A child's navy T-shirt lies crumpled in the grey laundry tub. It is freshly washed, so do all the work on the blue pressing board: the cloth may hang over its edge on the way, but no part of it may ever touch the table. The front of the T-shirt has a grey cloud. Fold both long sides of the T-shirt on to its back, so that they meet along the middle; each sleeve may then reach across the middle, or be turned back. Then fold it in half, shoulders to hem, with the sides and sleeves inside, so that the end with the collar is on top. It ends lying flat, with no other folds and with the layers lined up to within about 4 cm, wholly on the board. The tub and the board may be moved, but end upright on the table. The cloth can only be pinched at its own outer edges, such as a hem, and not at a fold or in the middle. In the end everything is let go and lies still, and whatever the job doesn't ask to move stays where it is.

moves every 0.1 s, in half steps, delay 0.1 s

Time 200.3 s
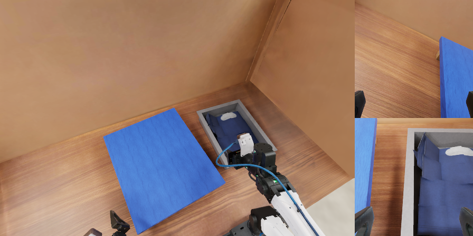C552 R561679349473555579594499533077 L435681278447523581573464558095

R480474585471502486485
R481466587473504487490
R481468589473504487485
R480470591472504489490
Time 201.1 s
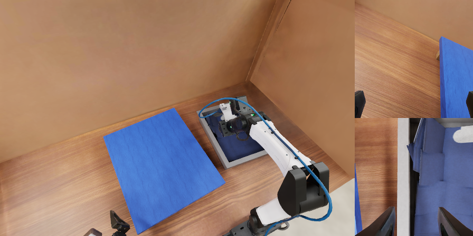C552 R555679373485588546595499532040 L435681278447523581573464558095

R488478540497504497490
R491480533494504498490
R489482539494502498495
R488486534494502498500
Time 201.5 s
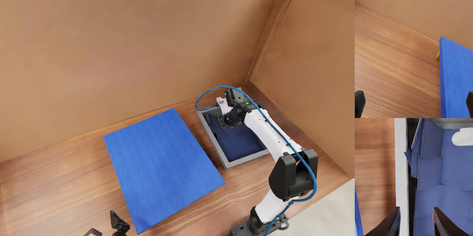C552 R554678377488590541595499531030 L435681278447523581573464558095

R488486530497502497500
R489486528499502497500
R489486528499502497500
R490488529496502498500
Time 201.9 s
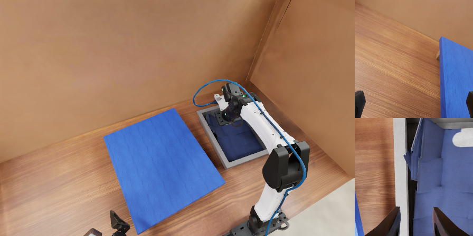C552 R553678381490593535595499531030 L435681278447523581573464558095

R491488522
R492490519
R493488512
R494488510
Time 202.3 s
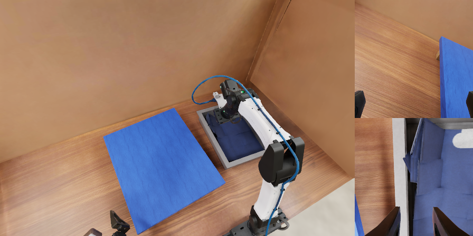C552 R553678383491594532595499531030 L435682278447523581573464558095

R494490508
R494490508
R494492508
R496494505
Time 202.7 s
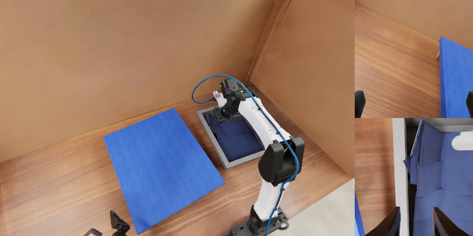C552 R553677384490594534595499530030 L435682278447523581573464558095

hold
hold
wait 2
R505520515495500513500
R510540528488502525500
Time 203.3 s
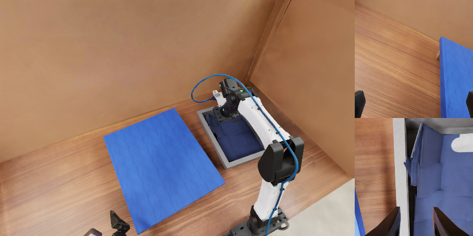C552 R552676384491594534595499530030 L435682278447523581573464558095

R513558538481500535500
R515560543479500541500
R509552542481498546495
R501546539482494549495
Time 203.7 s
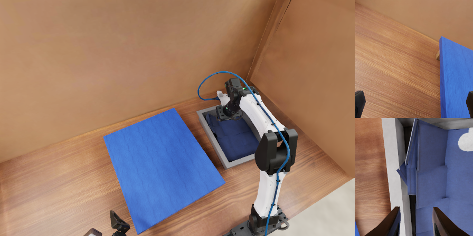C552 R556687391479595524596515525029 L435682278447523581573464558095

R499542534485494548500
R498536532487494542500
R495526524489492537500
R493510517497492529500
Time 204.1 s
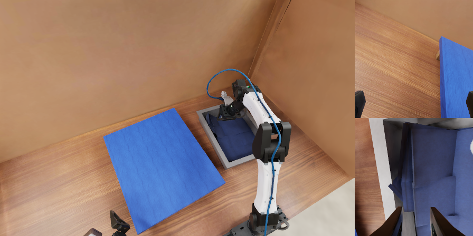C552 R558696396461591514591536520026 L435682278447523581573464558095

R494506515498494525500
R498504514499494523500
R503508514498496521500
R504512510497496518500
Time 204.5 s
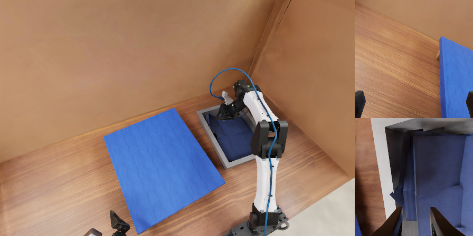C552 R557698399452587511587545520026 L435682278447523581573464558095

R504510510497496518500
R504508512499496517500
R504510512499498517500
R503506508500498515500
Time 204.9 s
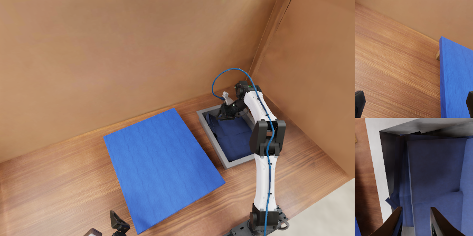C552 R557700401448585509585550518026 L435682278447523581573464558095

R503502503501498513500
R504498502502496512500
R504496502503496510500
R504498502503496508500
